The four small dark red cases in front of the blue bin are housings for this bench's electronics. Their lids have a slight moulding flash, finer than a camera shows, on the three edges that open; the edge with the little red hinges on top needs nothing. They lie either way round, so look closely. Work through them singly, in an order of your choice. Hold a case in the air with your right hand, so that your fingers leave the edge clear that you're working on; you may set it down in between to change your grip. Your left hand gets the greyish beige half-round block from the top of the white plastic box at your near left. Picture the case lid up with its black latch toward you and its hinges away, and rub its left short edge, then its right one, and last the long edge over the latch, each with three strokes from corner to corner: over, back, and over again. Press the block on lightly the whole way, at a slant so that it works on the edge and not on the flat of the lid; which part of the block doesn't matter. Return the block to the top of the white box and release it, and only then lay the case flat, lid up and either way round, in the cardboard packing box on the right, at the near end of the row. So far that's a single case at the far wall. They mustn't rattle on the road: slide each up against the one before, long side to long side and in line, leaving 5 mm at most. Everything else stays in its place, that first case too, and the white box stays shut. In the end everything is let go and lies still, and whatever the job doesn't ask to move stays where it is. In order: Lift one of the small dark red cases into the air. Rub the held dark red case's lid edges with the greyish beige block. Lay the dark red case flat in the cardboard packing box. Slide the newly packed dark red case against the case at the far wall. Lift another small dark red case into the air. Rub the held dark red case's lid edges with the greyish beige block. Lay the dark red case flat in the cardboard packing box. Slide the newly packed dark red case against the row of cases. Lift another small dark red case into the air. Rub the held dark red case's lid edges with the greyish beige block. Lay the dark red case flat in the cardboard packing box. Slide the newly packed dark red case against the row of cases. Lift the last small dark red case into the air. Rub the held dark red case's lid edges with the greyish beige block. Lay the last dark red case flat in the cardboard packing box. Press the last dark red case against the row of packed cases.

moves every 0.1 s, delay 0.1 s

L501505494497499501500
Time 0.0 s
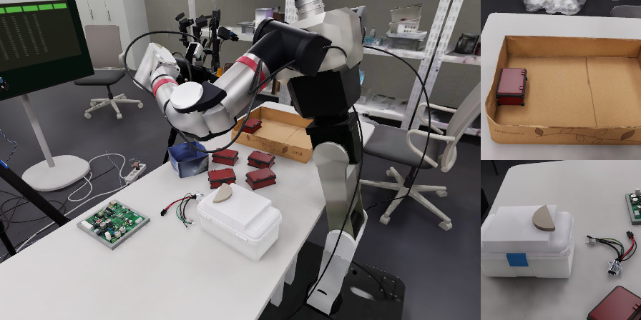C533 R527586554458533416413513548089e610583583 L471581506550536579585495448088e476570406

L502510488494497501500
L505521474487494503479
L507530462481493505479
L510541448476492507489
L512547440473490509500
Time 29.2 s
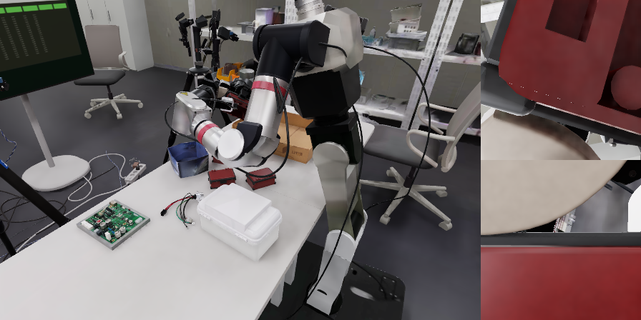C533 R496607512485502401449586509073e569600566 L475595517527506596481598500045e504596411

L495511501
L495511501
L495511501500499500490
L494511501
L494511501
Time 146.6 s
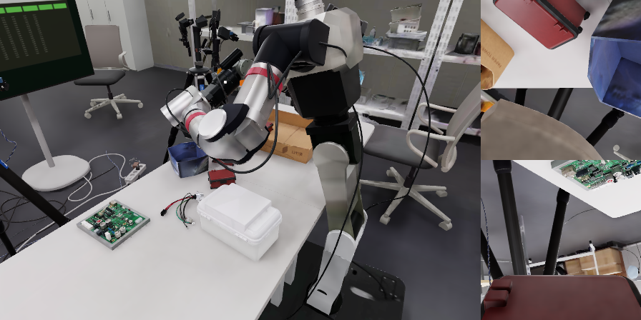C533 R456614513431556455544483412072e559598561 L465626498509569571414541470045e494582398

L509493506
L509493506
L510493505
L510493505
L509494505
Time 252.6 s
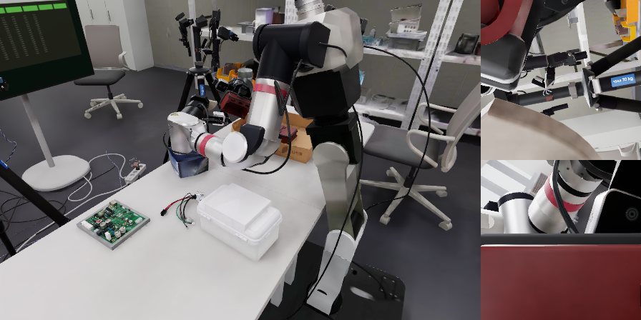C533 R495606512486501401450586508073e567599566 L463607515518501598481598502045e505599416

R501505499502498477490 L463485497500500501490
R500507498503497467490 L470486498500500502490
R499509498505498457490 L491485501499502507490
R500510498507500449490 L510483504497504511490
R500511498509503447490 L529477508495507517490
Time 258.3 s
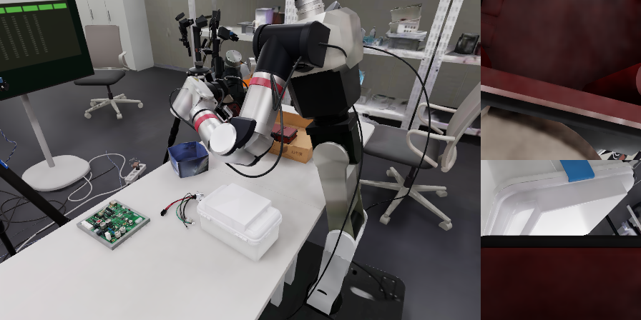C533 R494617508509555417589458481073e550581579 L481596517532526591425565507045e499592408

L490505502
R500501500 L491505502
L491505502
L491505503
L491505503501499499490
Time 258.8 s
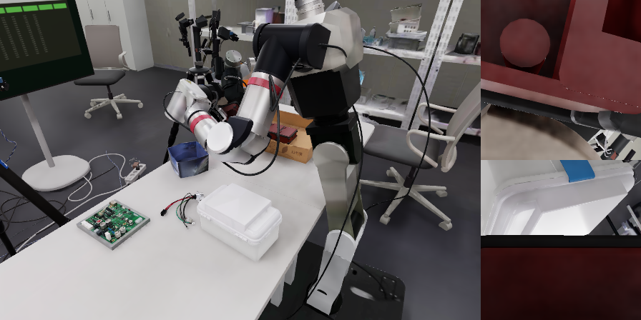C533 R494617508509555417589458481073e550581579 L476599517532526591425565507045e497593410

L491505503
R500501499 L491505502
L490505502
L493504502
L496503502
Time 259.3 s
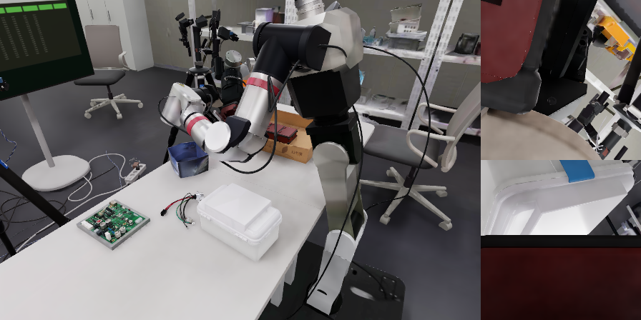C533 R494618508509555417589458481073e550581579 L471602518531526592425566507045e495593413

L499501501
hold
R500500501
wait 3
L502498501
R500499501 L503498500
L506497499
L509497498
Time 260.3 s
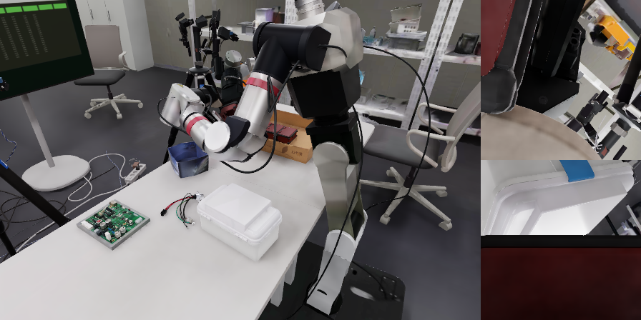C533 R494617508509555417589458482073e550581579 L471601519531525592425566507045e495593413

L510496497
R499499500 L509496497
L509497497
L509497496501500500490
L509496496
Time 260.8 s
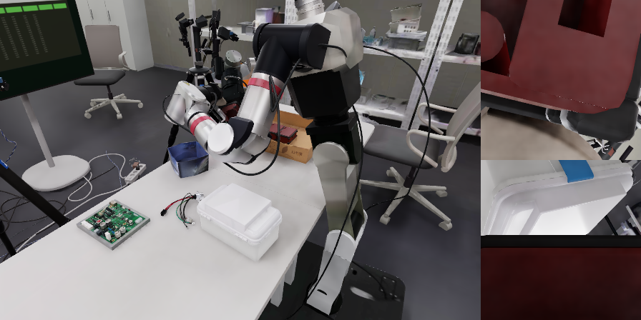C533 R494617508509555417589457482073e550581579 L475599518531525592425566507045e498593411

L510496497
L510496497
L510497497
L510497497500500500490
L510497496
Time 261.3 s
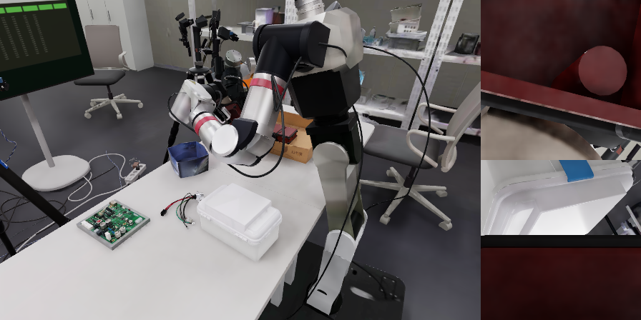C533 R494617508509555417589458482073e550580579 L480597516531524592425566508045e501593408

L510497496
L511497497500500500490
L511497497
R499499501 L511497496500500499490
R500499501 L508498497
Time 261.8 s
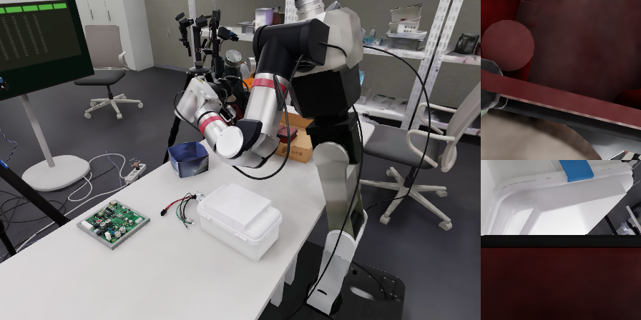C533 R494617508509555417589458482073e550580579 L484595515530523593425565508045e503593406

L506500498
L504501499
R500500500 L503501499
L503502499
L503502499
L502502499
R500501500 L502502499
L502502499
L502502499
L501502500
L499502500
R501501499 L496503501
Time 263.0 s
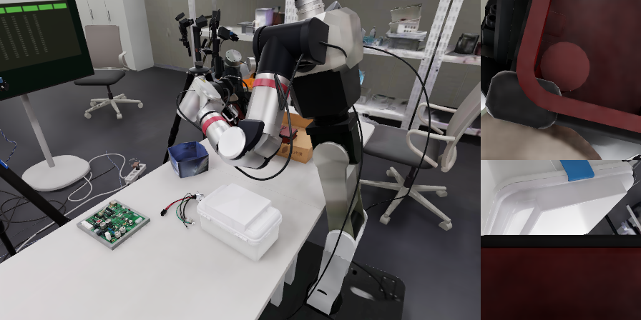C533 R494617508509555417589458481073e550580579 L486594515530523593425566508045e504593405

L492504502
L490506503
L489506503499500501490
R501499499 L490506503
L489506502
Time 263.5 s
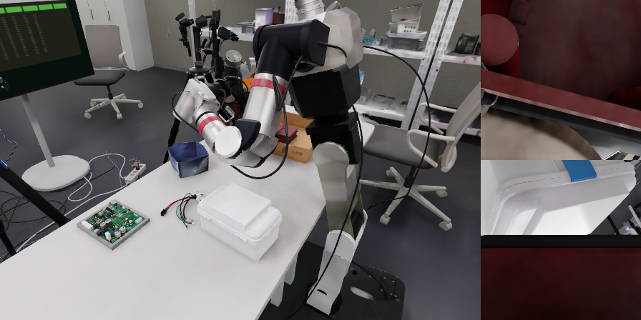C533 R494617508508555417589458481073e550580579 L482596516531523592425566509045e502593407

L489506502
L489505502
L490505502
L490506502
L489506502
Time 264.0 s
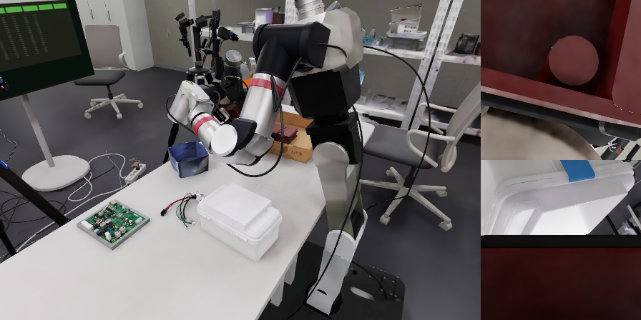C533 R494617508509555417589457481073e550580579 L478598517531524592425566509045e500594410

L489506502
L490505502
L490506501
L489506501
L489506502
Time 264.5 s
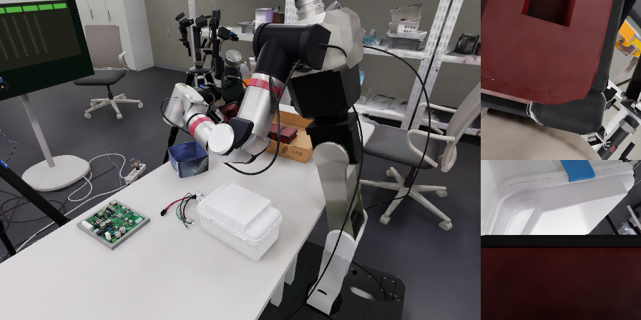C533 R494617508509555417589457481073e550580579 L473600518531523592425566509045e497594412

L492505501
L494505501
L496504500
L498502500
hold
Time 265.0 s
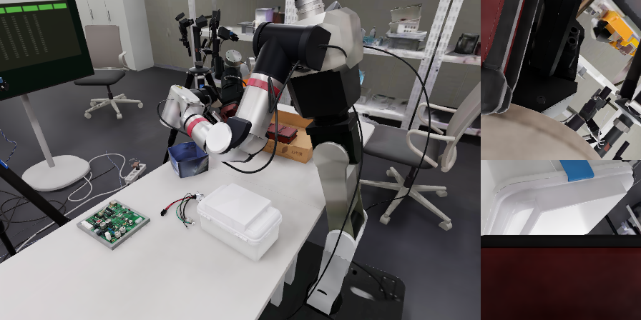C533 R494617508509555417589457481073e550580579 L470602518531523592425566509045e496594414

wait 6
R500501501 L497498499
L495495498
R505509499502501501490 L491489497
R511518499503501503490 L488482496
R521535498506501505490 L488484497
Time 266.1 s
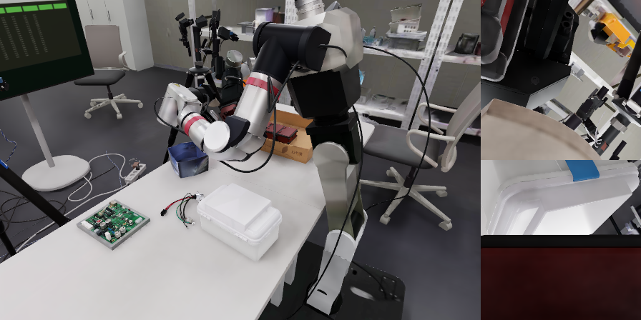C533 R494619508507556417590460480073e553582580 L468600517531525592425566508045e494593413

R527546496508502507490 L490488497501499499490
R536557494510501509490 L487497493496497497490
R540563494511501512490 L484503488491495495490
R541563493509499512490 L475509480485491493490
R539561493508498512490 L467514473481488491490
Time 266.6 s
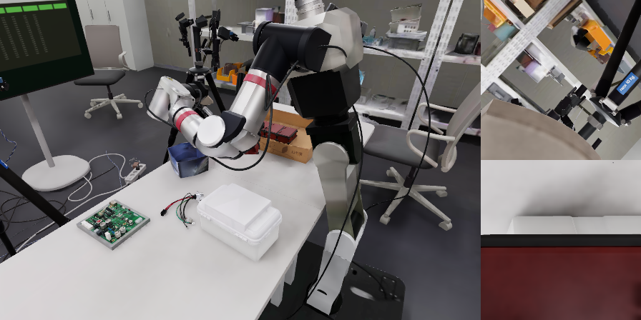C533 R509645505492568428595482473073e569589581 L461598513527532591429571496045e490588411

R532555495507498510490 L460517467478484490490
R527549495505498507490e527516483 L457519464476481489490
R516537497503499504490e517513484 L463515469480482492490
R511527498 L470512476485485495490
R504516500 L481507485491490497490
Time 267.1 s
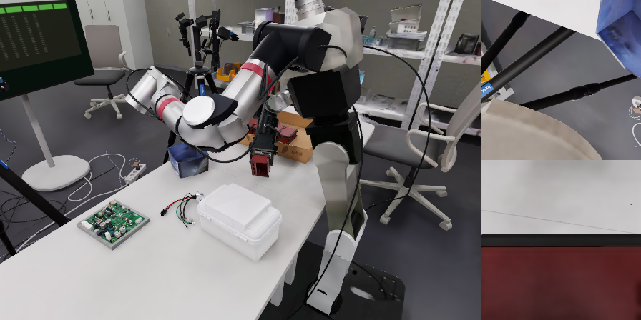C533 R520668503483573433597499475073e583596575 L443607497511560579450572452045e484576403

R504510499 L488503491495493498490
R503505499 L494500497499497499490
R503503499 L498499500
R503502499 L500498502
R503502499 L500497502
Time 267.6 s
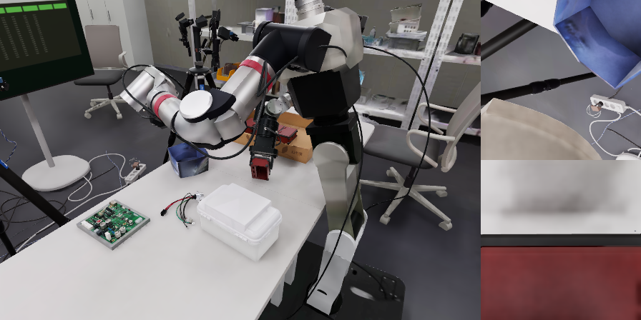C533 R520672503483573434597500475073e583598573 L437610492505567574458569441045e482573402

R503502500 L500497502
R503502500 L500498502
R503502500
R502501500
hold
R500502500
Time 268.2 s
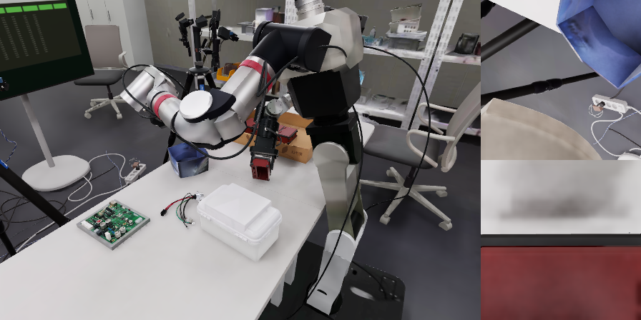C533 R521672503483573434597499475073e583598573 L438610492506567574458569441045e482573402

R500503500
R500502500
R500502500
R500503499
R500502499
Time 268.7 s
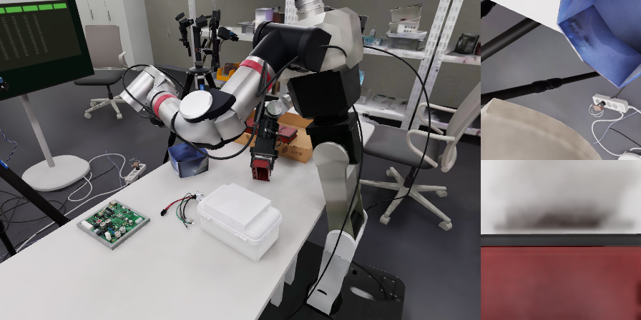C533 R521674504483573434597499475073e583598573 L437610492506567574458569441045e482573402

R500502499
R499502499
R499502499
R500500500
R500500500
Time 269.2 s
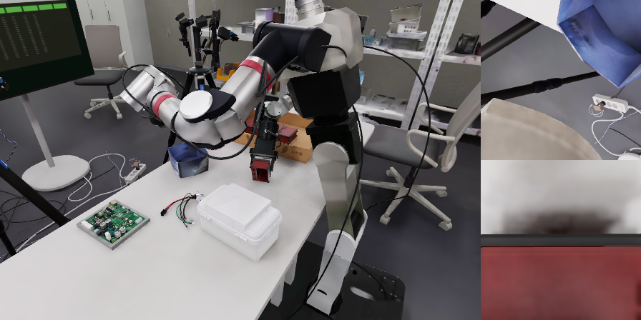C533 R521674503483573433597499475073e582598572 L437610492506567574458569441045e482573402

hold
hold
R501501501501500500508
R501501502
R501502504502500500500
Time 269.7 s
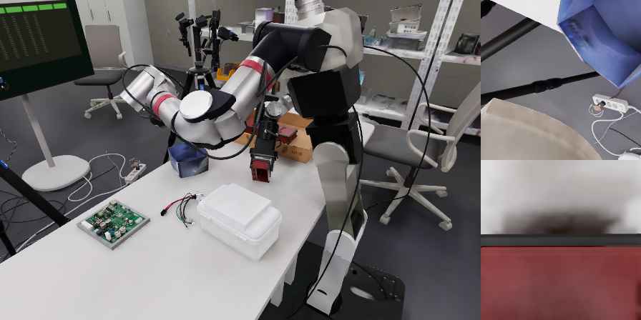C533 R521674503483573434597499475073e582598572 L437610492506567574458569441045e482573402

R502503507
R503504509502500500500
R503505511503500499500
R503505511503500499500
R503505511503500499500
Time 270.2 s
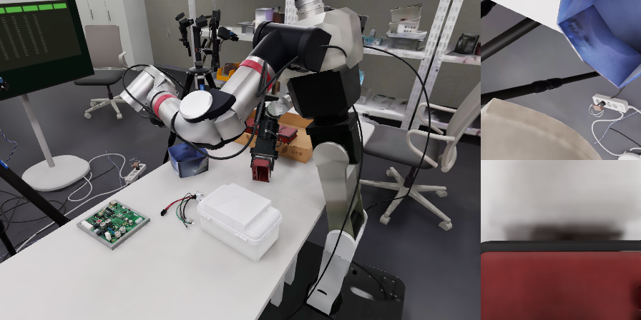C533 R522675506483575436597500475073e583598573 L437610492506567574458569441045e482573402

R503506510503500499500
R503506509
R502505508502500499500
R502503506
R501502504502500500515
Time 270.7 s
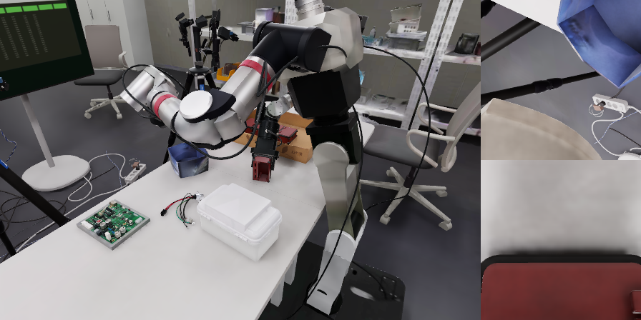C533 R523677509484577438597500475073e583597574 L437610492506567574458569441045e482573402

R501502503501500500515
R500500501500500500509
hold
hold
hold
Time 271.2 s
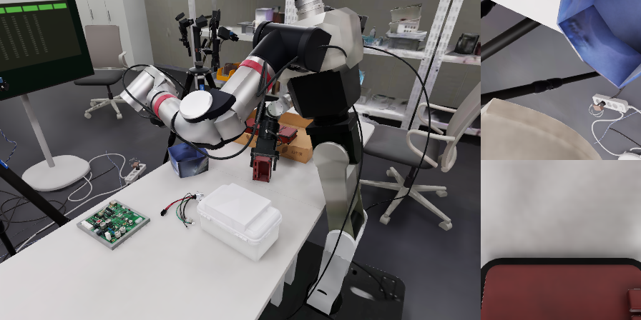C533 R523678510484578439597500475087e583597574 L437610492506567574458569441045e482573402

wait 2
R500499500502500500500
R500498499504500499500
R500495497511499497500
R499493497517500495500
R496492494524499495500
R497494494531499493500
